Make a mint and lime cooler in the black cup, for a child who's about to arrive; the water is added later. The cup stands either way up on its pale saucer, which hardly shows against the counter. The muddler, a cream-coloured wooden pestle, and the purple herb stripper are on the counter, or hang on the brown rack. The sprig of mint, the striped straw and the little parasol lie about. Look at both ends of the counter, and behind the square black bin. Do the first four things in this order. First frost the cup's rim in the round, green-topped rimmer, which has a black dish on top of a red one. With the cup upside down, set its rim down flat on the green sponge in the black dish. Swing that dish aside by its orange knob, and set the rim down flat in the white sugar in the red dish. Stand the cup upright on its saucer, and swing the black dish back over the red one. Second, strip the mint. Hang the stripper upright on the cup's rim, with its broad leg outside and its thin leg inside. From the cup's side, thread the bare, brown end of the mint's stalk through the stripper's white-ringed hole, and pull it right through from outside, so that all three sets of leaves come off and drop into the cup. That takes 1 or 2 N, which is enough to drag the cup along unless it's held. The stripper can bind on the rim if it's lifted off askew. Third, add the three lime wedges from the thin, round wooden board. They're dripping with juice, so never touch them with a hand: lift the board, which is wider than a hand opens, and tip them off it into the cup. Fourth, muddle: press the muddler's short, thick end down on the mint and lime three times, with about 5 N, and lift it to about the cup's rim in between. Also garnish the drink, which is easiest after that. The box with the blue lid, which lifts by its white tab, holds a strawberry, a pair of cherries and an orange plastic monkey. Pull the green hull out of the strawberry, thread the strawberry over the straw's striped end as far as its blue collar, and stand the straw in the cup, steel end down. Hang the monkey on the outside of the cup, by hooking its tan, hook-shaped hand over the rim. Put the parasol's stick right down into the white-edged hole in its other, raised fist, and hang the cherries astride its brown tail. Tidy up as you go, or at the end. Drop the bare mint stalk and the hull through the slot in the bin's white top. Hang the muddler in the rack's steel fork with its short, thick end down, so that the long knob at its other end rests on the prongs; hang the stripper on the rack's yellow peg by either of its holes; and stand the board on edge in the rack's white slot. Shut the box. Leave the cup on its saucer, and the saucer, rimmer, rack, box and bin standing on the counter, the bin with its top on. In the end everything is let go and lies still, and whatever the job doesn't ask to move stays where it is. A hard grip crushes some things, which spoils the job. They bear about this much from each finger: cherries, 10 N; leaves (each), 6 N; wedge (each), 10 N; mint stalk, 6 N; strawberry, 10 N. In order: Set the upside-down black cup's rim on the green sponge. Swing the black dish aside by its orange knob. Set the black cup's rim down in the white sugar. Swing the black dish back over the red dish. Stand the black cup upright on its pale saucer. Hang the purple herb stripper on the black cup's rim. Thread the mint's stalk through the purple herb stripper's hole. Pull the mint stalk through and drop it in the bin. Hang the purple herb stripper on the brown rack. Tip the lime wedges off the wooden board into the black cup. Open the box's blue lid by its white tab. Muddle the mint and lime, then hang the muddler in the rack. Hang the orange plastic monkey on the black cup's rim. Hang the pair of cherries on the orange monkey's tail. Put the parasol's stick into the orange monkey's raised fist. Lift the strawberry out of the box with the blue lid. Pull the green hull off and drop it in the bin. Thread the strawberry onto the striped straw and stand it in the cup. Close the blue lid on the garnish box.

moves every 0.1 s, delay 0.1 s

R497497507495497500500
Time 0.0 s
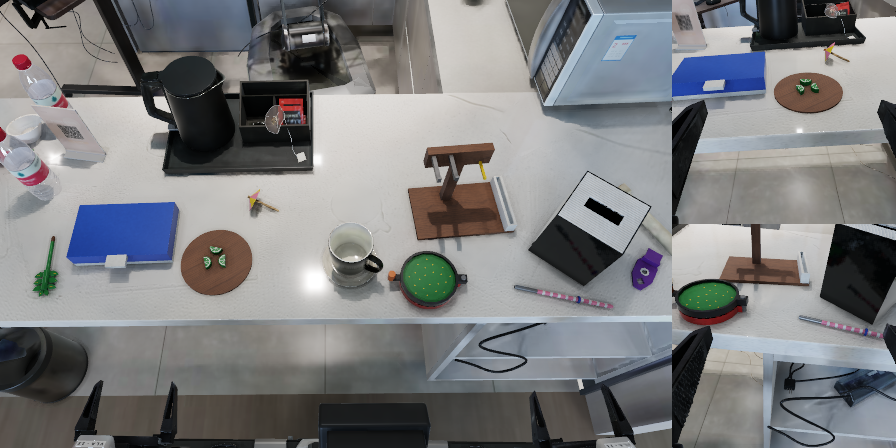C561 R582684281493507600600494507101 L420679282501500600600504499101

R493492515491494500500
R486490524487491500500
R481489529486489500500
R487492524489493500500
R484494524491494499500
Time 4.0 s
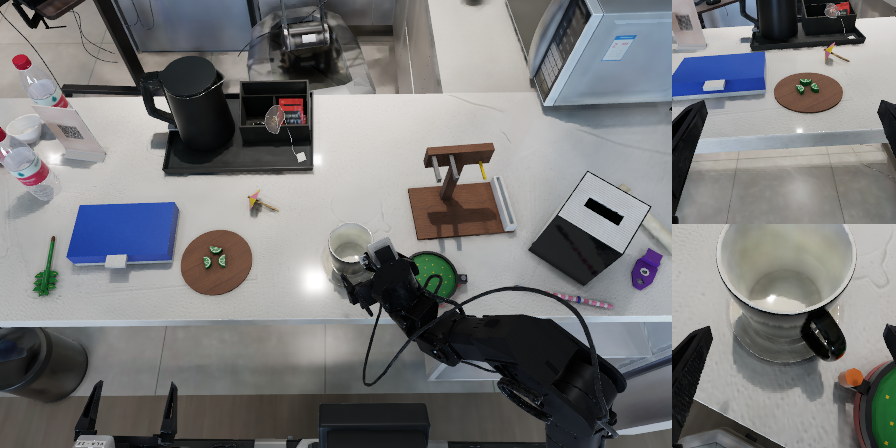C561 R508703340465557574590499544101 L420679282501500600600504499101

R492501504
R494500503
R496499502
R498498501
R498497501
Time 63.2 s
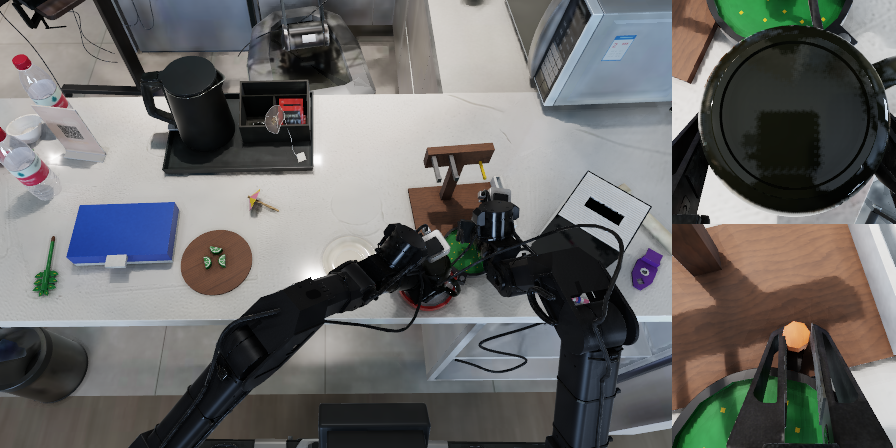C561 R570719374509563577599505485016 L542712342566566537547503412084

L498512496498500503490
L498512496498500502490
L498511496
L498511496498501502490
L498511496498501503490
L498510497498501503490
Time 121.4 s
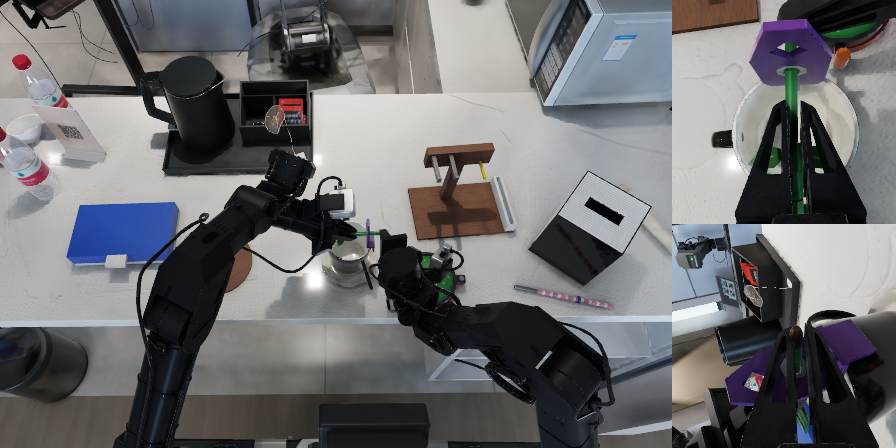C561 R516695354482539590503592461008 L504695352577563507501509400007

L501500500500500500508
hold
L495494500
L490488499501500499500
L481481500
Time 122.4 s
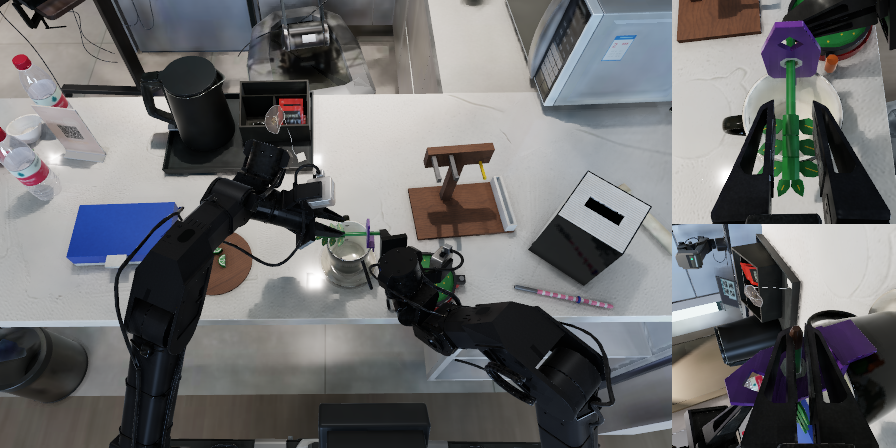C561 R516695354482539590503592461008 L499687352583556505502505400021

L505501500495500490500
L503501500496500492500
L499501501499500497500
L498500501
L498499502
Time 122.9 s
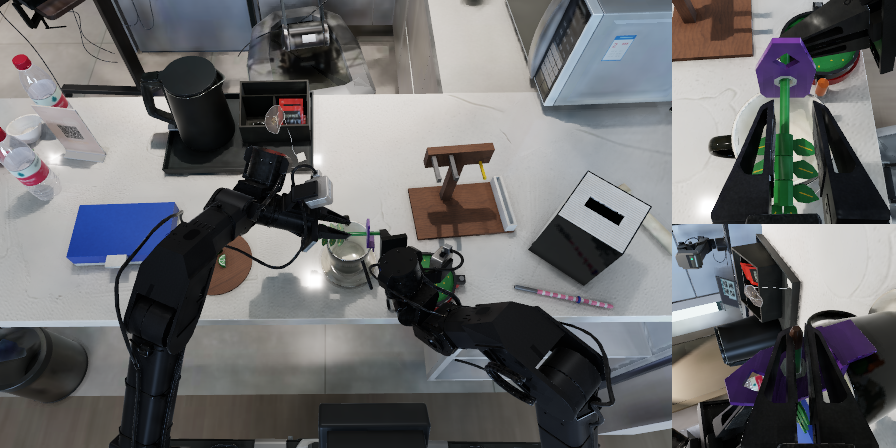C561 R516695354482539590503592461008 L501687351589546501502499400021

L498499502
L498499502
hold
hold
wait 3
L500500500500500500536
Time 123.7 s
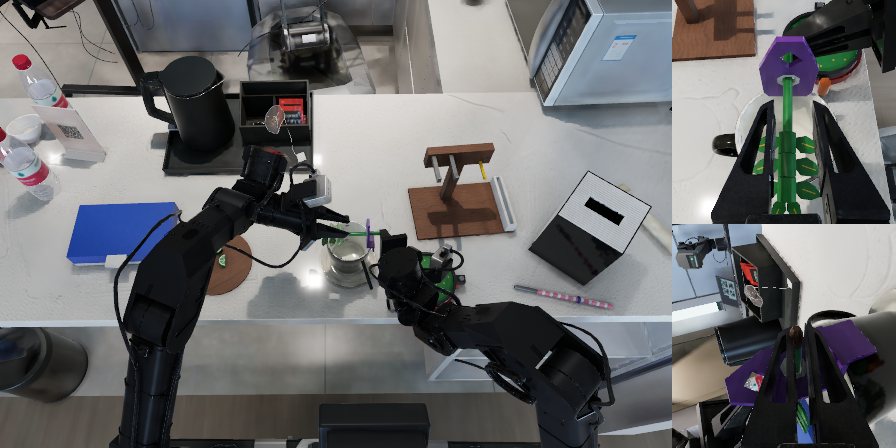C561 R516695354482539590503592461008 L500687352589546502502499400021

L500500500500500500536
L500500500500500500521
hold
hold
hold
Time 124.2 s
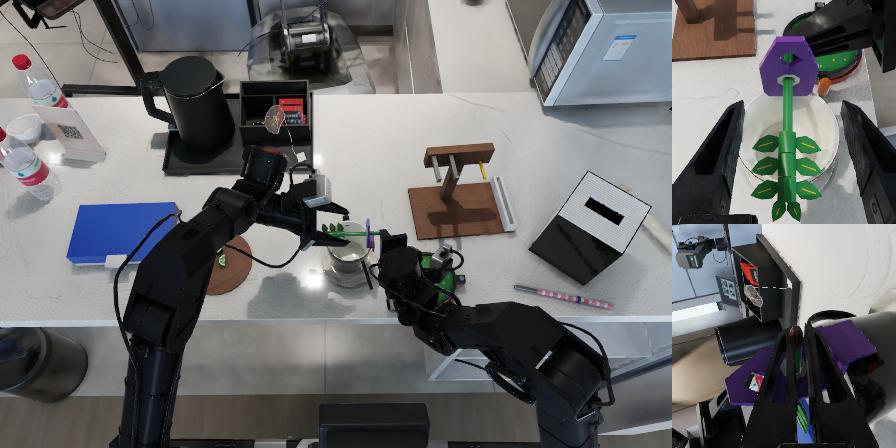C561 R516695354482539590503592461008 L500687352589546502502499400056

hold
L509504500
L515507501500500501500
L517509500
L515507499
L512506500
L510505500
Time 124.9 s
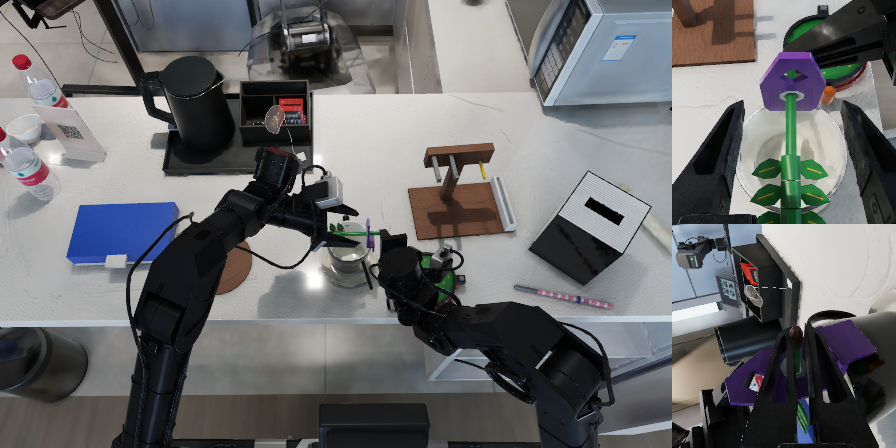C561 R516695354482539590503592461008 L505689353589546502502499400056

L509506499
L509506499
L509505499500501501500
L509506499
L507504499
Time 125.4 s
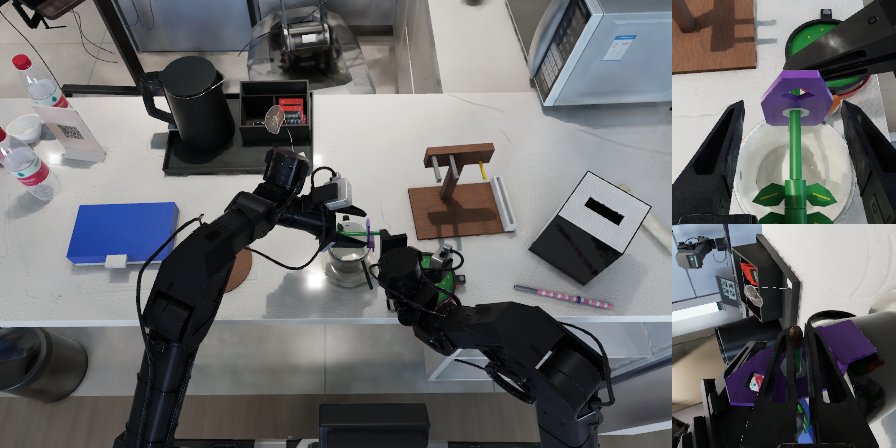C561 R516695354482539590503592461008 L509691353589546502502500400056

L504503499
L502502499
hold
L501501499
hold
hold
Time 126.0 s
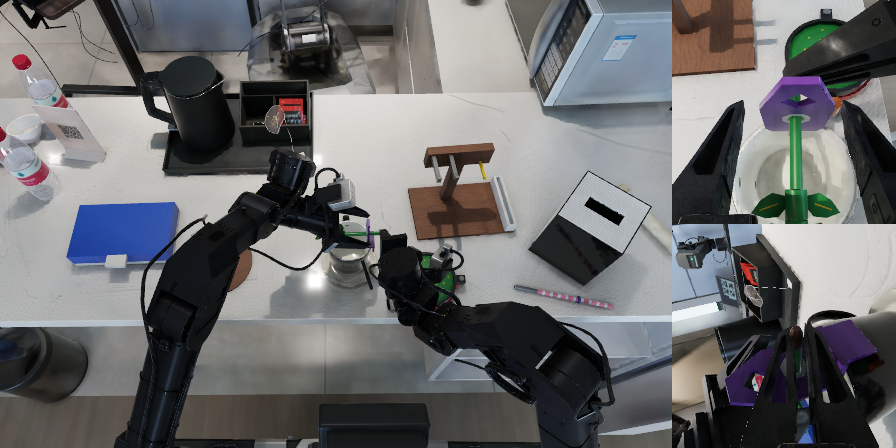C561 R516695354482539590503592461008 L510691353589546501501500400056

L501500499500500500460
L501500499500500500460
L500500500500500500460
L500500500500500500460
L500500500500500500460
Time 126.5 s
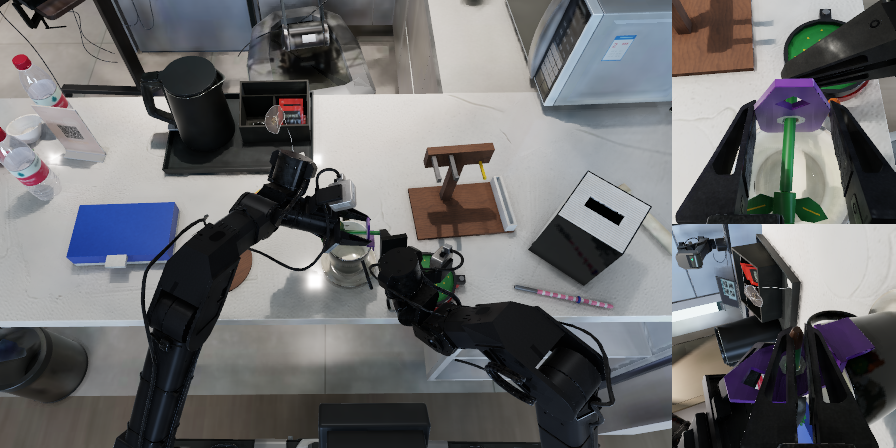C561 R516695354482539590503592461008 L510692353589546501501500400042

hold
R511499500
R521498500
R530499500
R530499500
R529500500
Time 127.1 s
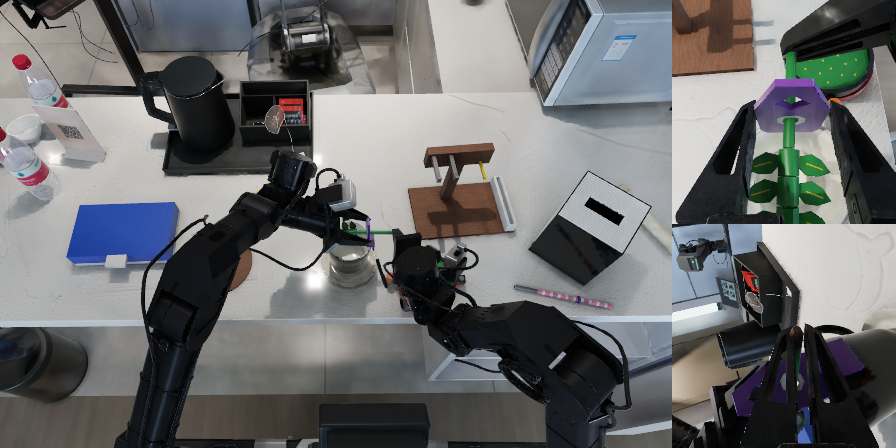C561 R523695354482539590503592461008 L510692353589547501501500400042

R528499500
R526499500
R523499500
R518500499
R511500499
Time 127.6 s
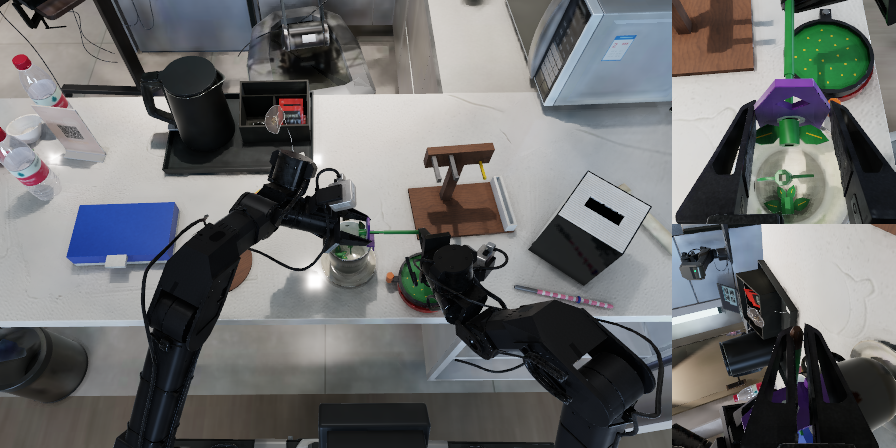C561 R535695354482539590503592461008 L510692353589547501501500400042

R508499499
R508499500
R510499500
R509499500
R509499499
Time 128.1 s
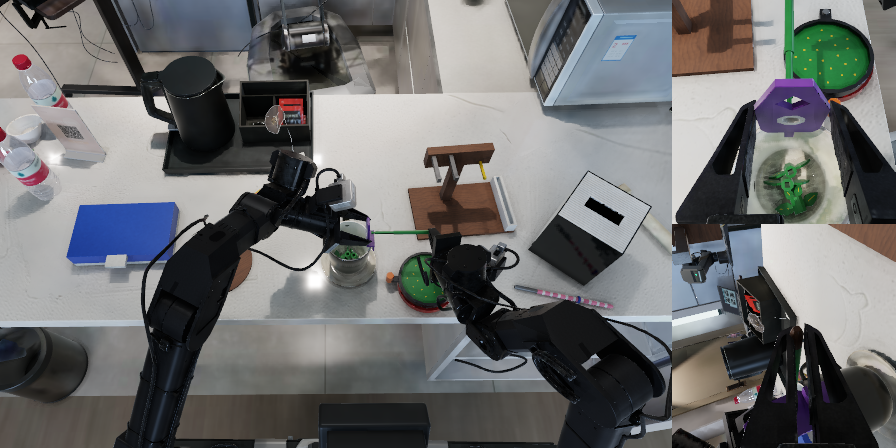C561 R539695354482539590503592461008 L510692353589547501501500400042

R508499499
R507499499
R504499500
hold
hold
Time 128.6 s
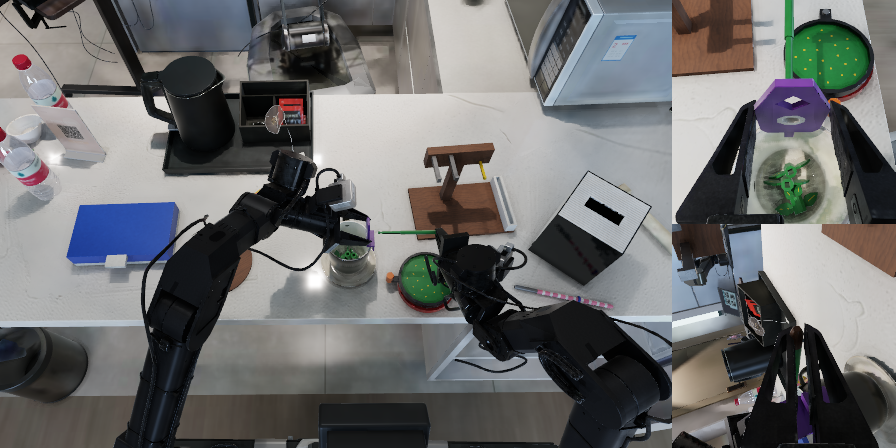C561 R542695354483539590503592461008 L510692353589547501501500400042

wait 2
R512496502502500494500 L500499500500498501490
R524492505503501489500 L501497500499497502490
R532487507503503487500 L501498499499496502490
R534485507503503485500 L501497499499496502490
R524489505502502490500 L501498499
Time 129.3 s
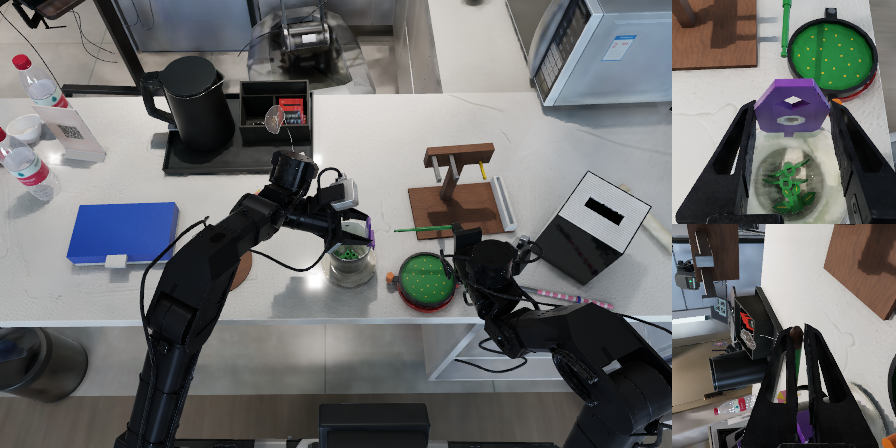C561 R550693356488538592515592464008 L511691353588548504505499400042

R524487506502503490500 L501494500
R528486506502502486500 L501491500
R524486506503502490500 L501491500
R524485506503503491500 L501489500
R528483506502502487500 L501486500
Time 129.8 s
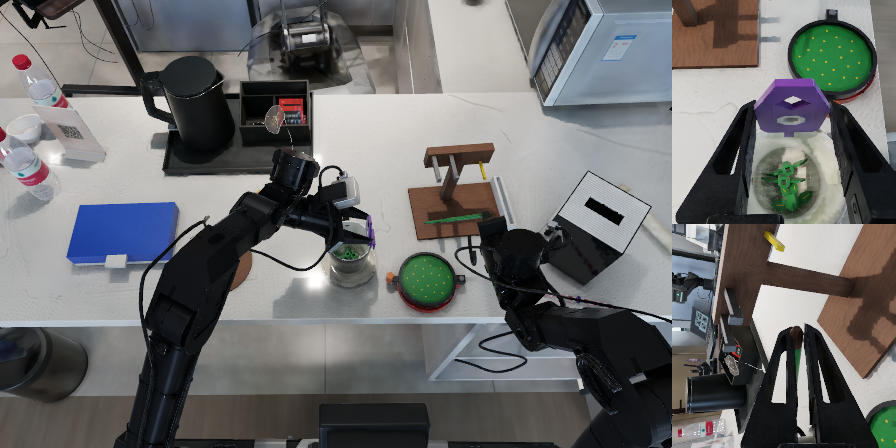C561 R564686359500535594536587467008 L511690353587550505507498400042

R523485505502502490500 L501486500
R524483505503502490500 L501487500
R528483506502502487500 L501488500
R526484505502503490500 L501490501
R525482504502503490500 L501490501
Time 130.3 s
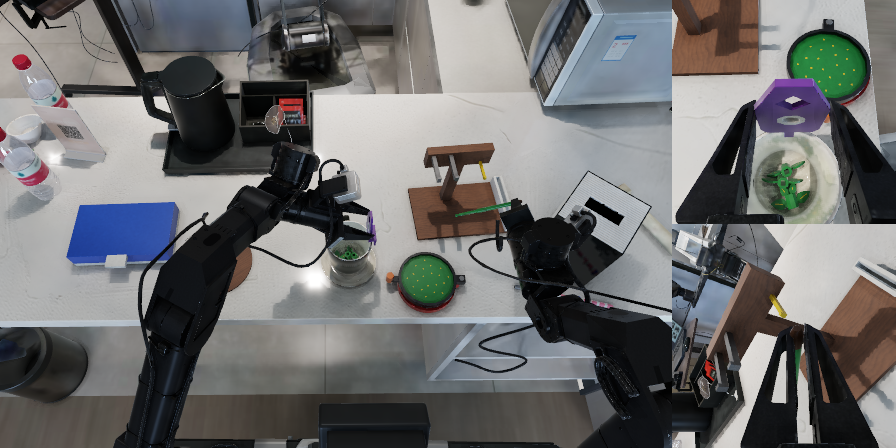C561 R576678362509531595553579469008 L511685353587550505507498400042

R528482504501503487500 L500491500
R525483503501503490500 L500492500
R526483502501503490500 L500495500
R529482502501503487500 L501496501
R527484502501503490500 L501498500
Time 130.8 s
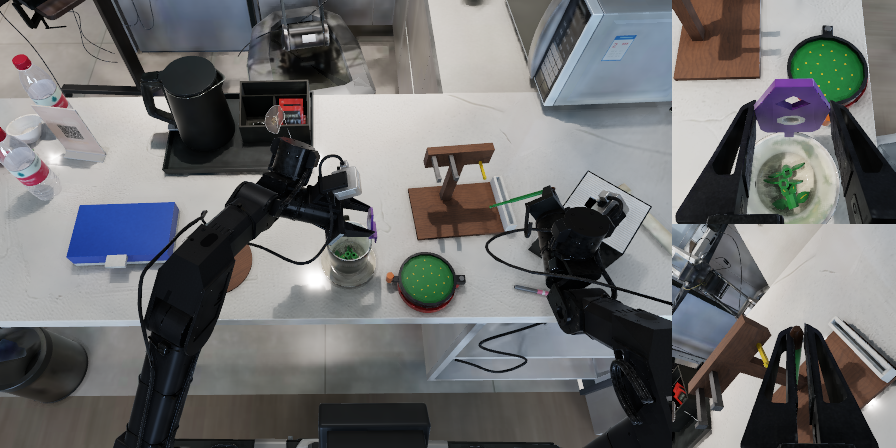C561 R587671363518527595566568468008 L511683353587549505507499400042

R527484501500503490500 L500498500
R530484499499504487500
R527485499500504490500
R527486498500504489500
R531486497498504487500
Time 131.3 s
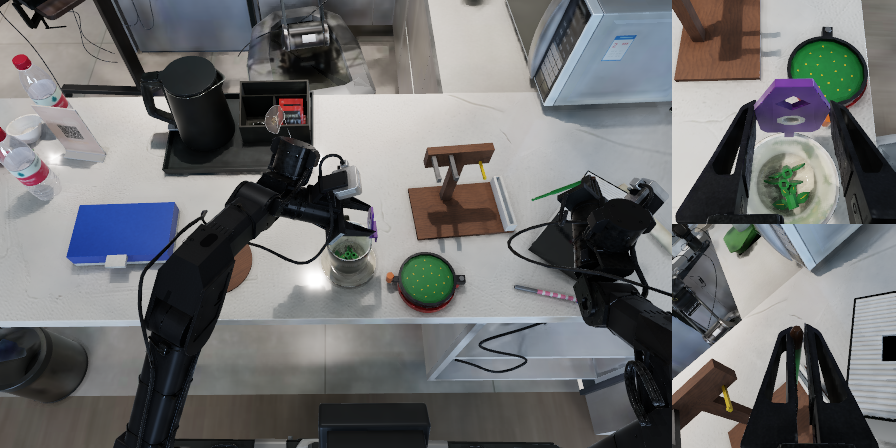C561 R601663363528522593577553465008 L511682353587549505507499400042

R527488497499503490500
R525489496499503491500
R524492496498503491500
R523491496498503492500
R518493497498503493500
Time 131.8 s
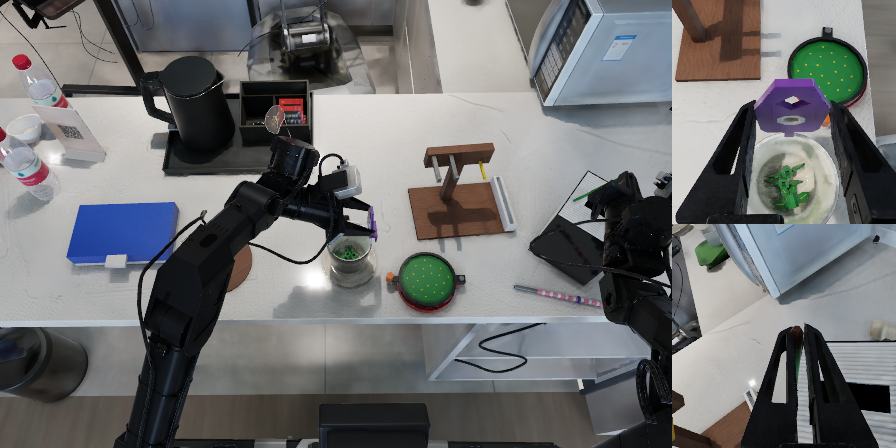C561 R615658361537518591585534459008 L511682353587549505507499400042

R514495497499502494500
R512497497499502496500
R511498497499502497500
R508498498499501497500
R507497498499501497500
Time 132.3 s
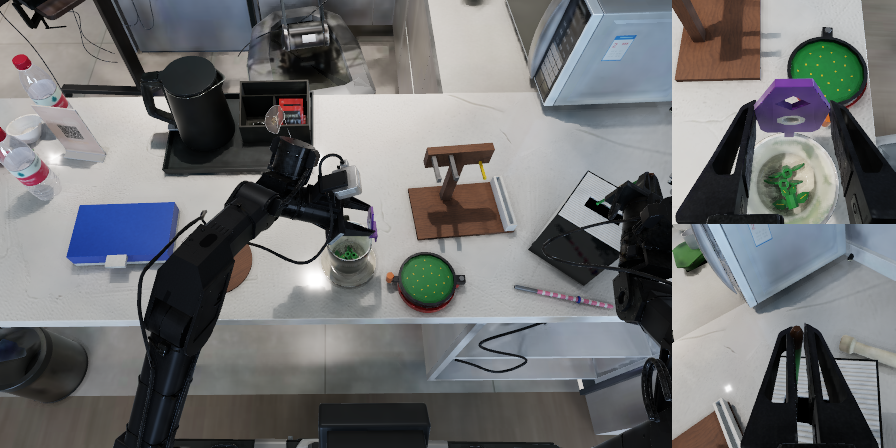C561 R621657360542517589586525455008 L511682353587549505507499400042

R507497498499501497500
R508497498499501497500
R506498499
R503499500
hold
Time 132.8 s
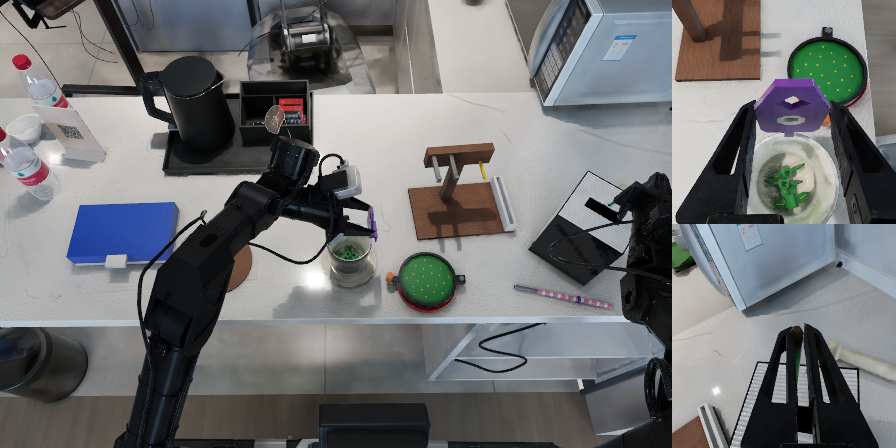C561 R624656359543516589586520454008 L511682353587549505507499400042

hold
hold
R499511502500500499500
R498522503500500497500
R496534504
R494537504
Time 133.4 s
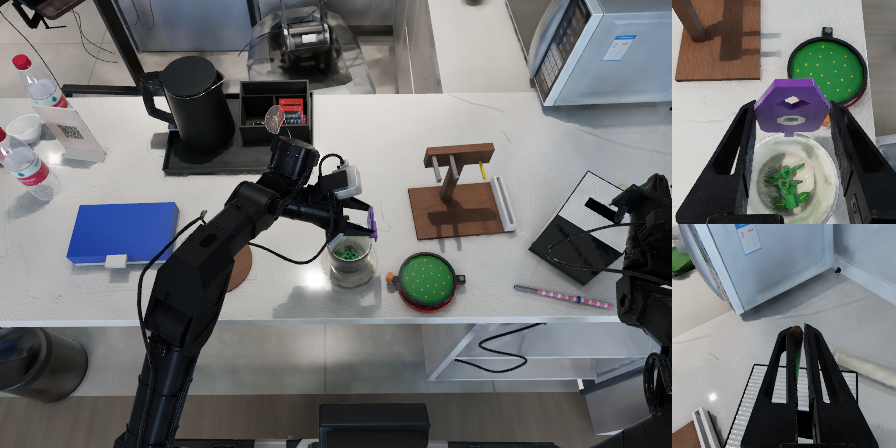C561 R625659360544513589587519454008 L511682353587549505507499400042

R494531503
R495522502
R496518502
R496516502
R496514502
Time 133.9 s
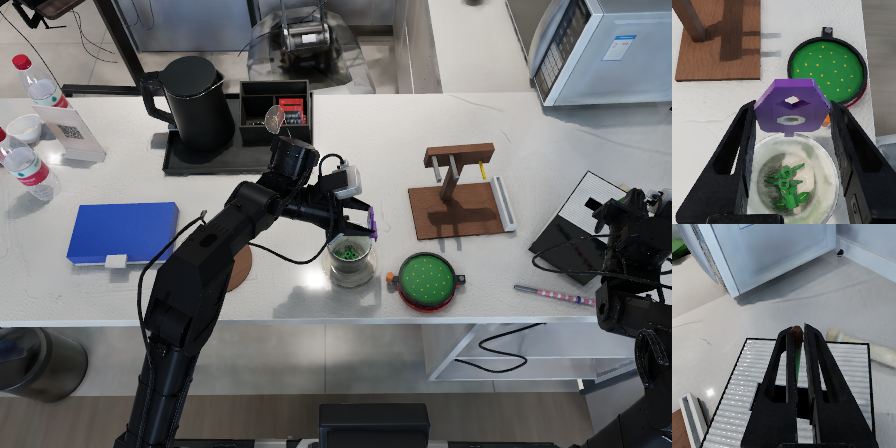C561 R623670361544514589587518454008 L511682353587549505507499400042

R496512501
R496510501
R497510501
R497511502
R497510501
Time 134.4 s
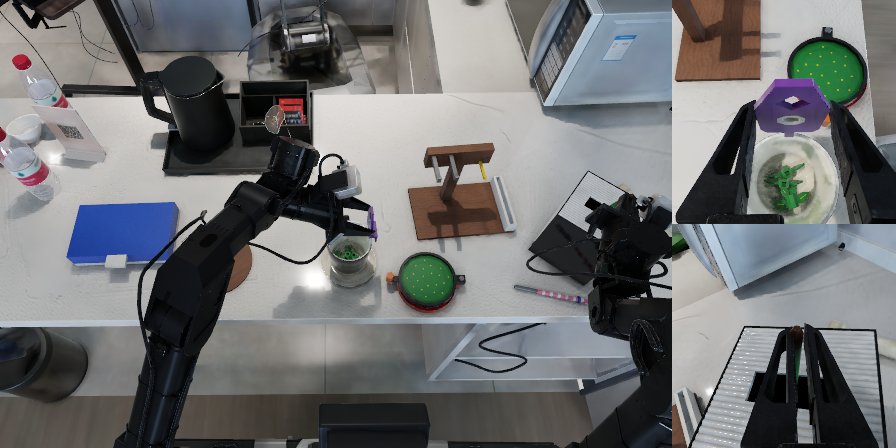C561 R623675361544514589587518454008 L511682353587549505507499400042

R497507501
R497504501
R498502500
R498502500
R498502500
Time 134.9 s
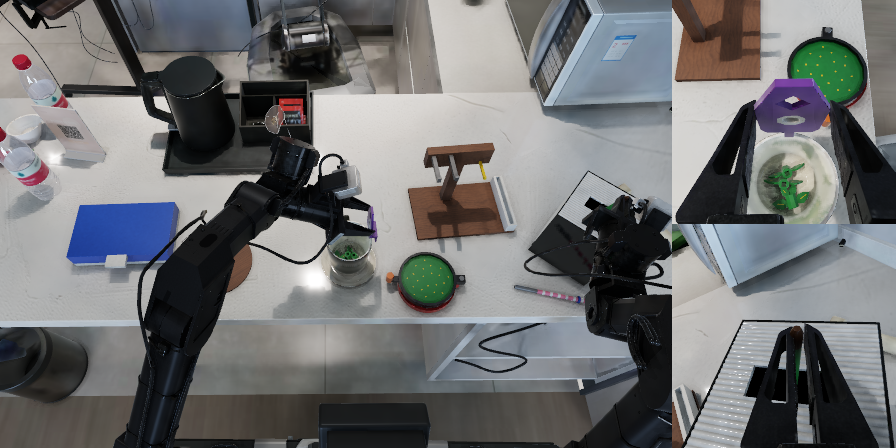C561 R622676361544515589587518454008 L511682353587549505507499400042

R498501500
R498501501
hold
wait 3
R500500500500500501515 L510503494503506499490
R500500500500500501515 L521506488507511498490
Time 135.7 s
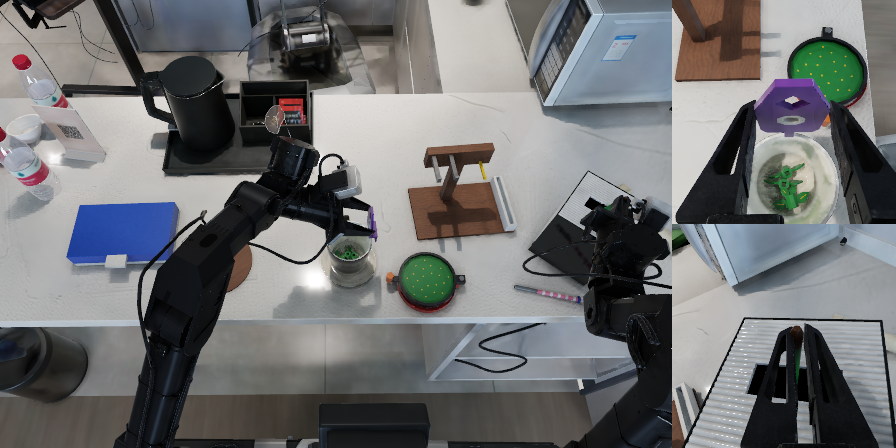C561 R622677361544515589587518454008 L511682353587549505507499400042

R500500500500500500508 L530511482509515497490
L533516479509516497490
L521512486505510499490
R497498494 L520512485505510498490
R495496489 L525512481508514497490
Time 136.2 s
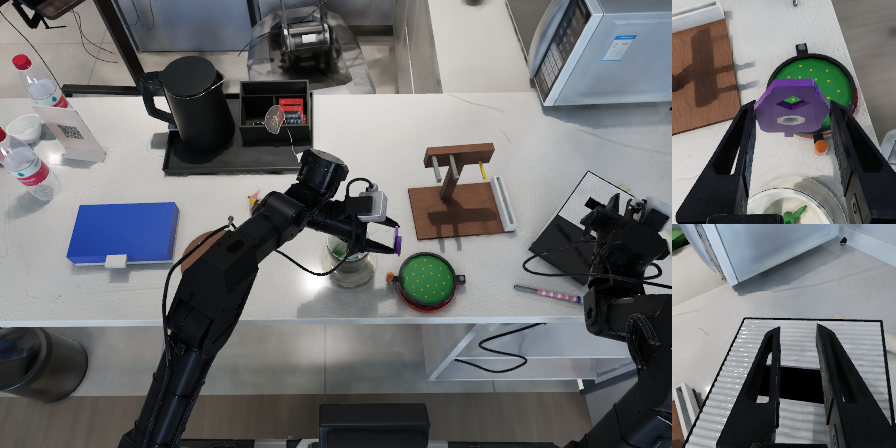C561 R622677361544515589587518454021 L522686346588547494487512402042

R495496491 L520510485506510498490
R491496484 L521513482505510498490
R485497474499498499500 L523514479508513496490
R487496479 L518510484505510497490
R483500490498493496500 L520513480504511497490
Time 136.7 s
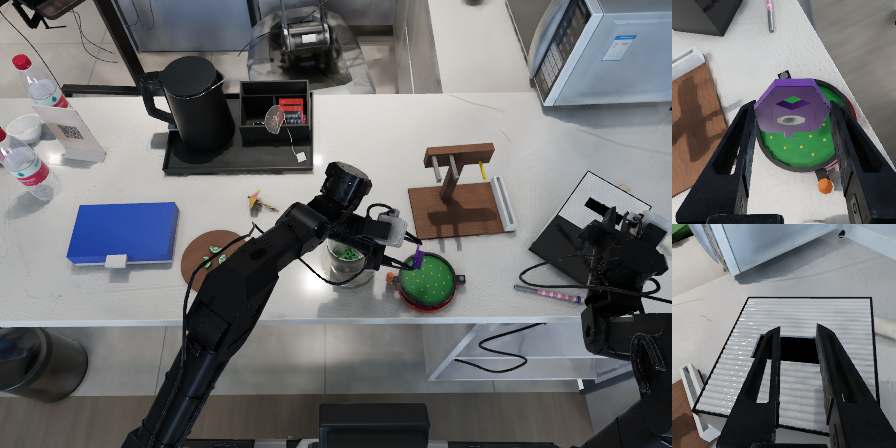C561 R618677354543517589587517454021 L531689338589543484470527409042

R475509497494487494500 L522514477508513495490
R480510498495490496500 L517511482505509497490
R481508498495491495500 L517512480504509497490
R475510499494487493500 L517512479506511496490
R471511498494484492500 L512509487504508497490
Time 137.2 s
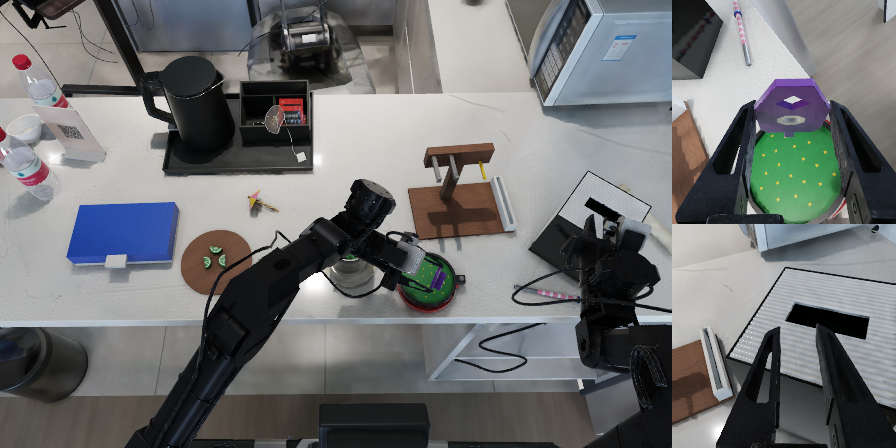C561 R607679352528520594595506470021 L541694329587540472456539419042

R471513496493484492500 L506506493500504500490
R471513494494484493500 L502503499
R471512493495483493500 L500501500
R471512492496483492500
R471511491496484492500
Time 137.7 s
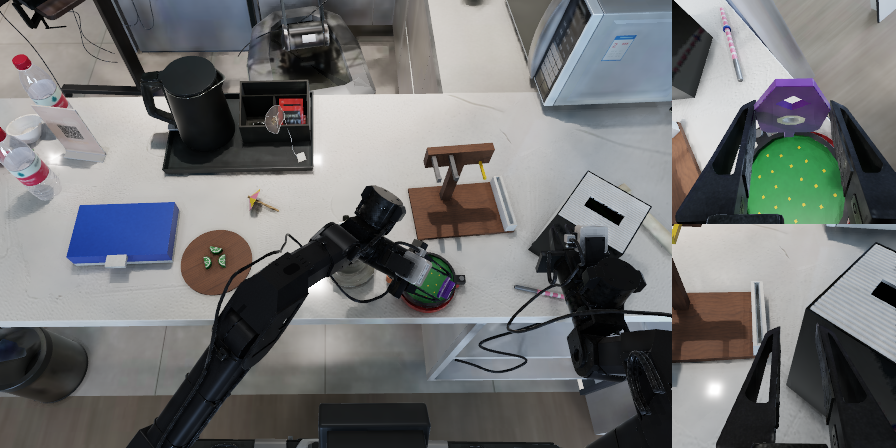C561 R593685350503527596599490500021 L543696326586539468452541422042

R471511489497483493500
R471510488497483493500
R472511486498483493500
R471509485498482493500
R472509484499483493500
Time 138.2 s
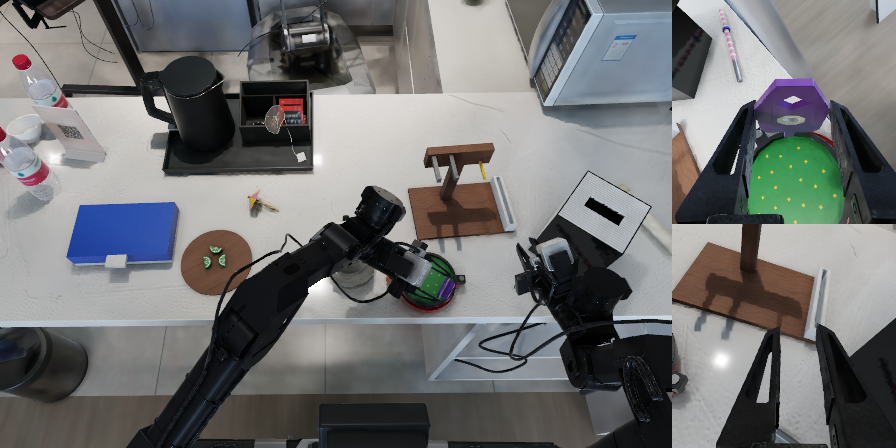C561 R578690345477533592592477531021 L543696326586539468452542423042

R472508483500483494500
R472509481500482495500
R473508480501482495500
R474506479501482495500
R475506479502482495500
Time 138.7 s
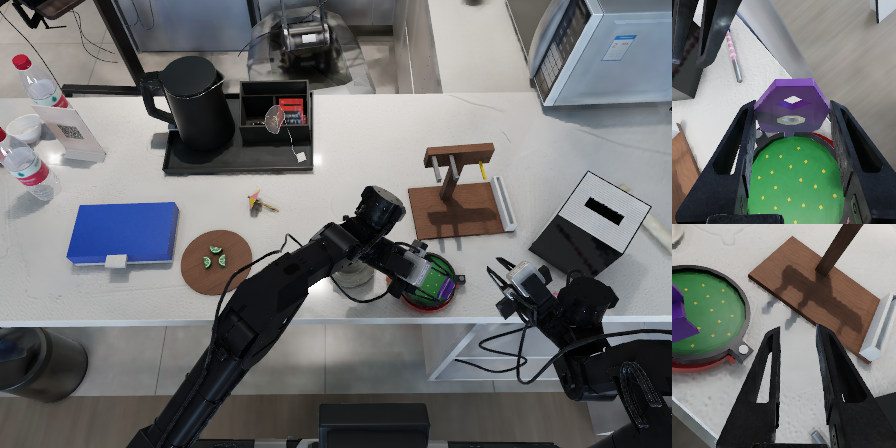C561 R565694337455536582576468556021 L543696326586539468452542423042

R486503486501490497500
R489504487500492498500
R487502486502490498500
R487503486501490498500
R490503489501492499500
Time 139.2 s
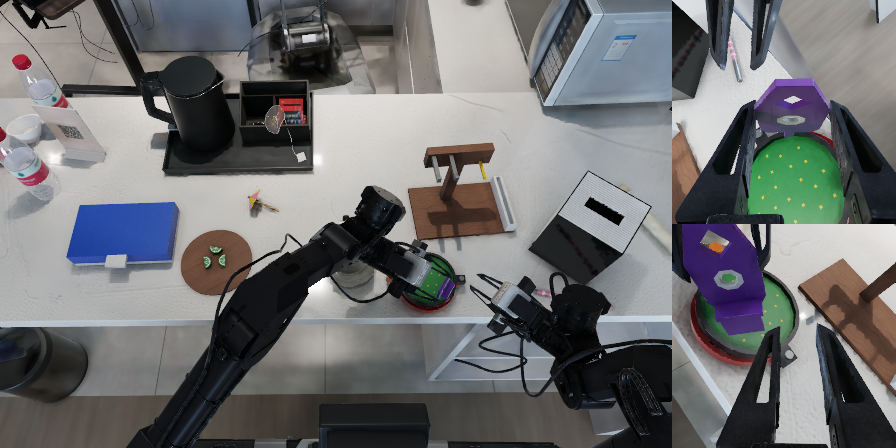C561 R556696329440537571560462571021 L543696326586539468452542423042

R492501491501494499500
R494501492501495499500
R494501492501495499500
R495501493501496499500
R495501493501496500500
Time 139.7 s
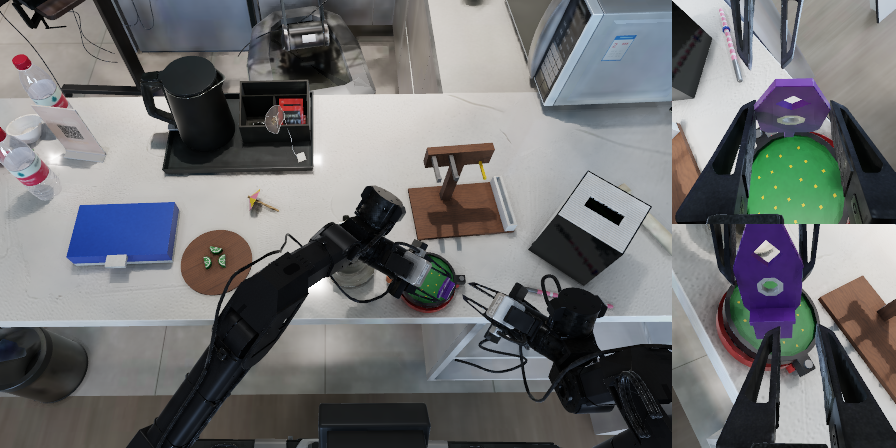C561 R552697325433537565551459576021 L543696326586539468452542423042

R495501493501495500500
R496501494501496499500
R498501497
R499501498
hold
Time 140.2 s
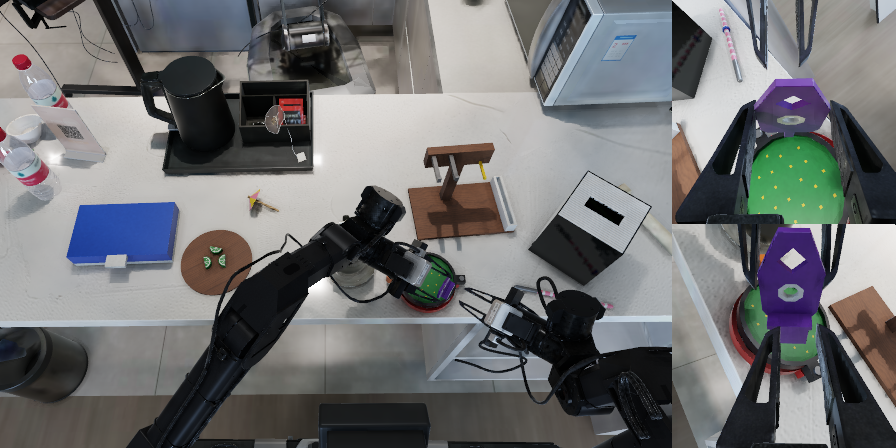C561 R550697322430537561546458578021 L543696326586539468452542423042

hold
R499500499500500500536
R499500499499500500536
R500500499500500500521
hold
hold
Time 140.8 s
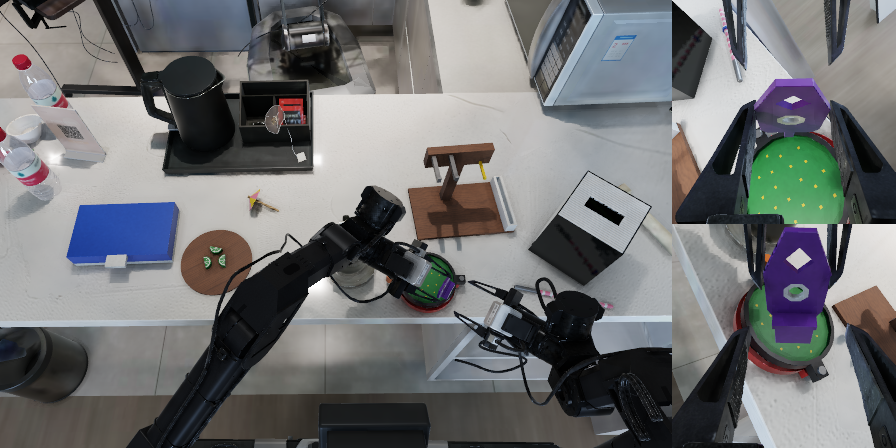C561 R550697322430537560546458579056 L543696326586539468452542423042

hold
hold
R494506505499501501500
R490510510
R487514509498500500500
R491510506
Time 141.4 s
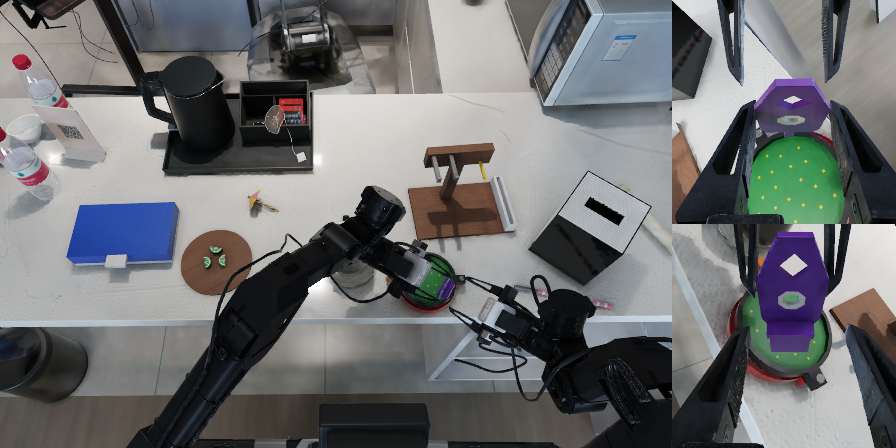C561 R548699324430536562547458578056 L543696326586539468452542423042

R492506505
R493504506
R492503506
R493502505
R494502505
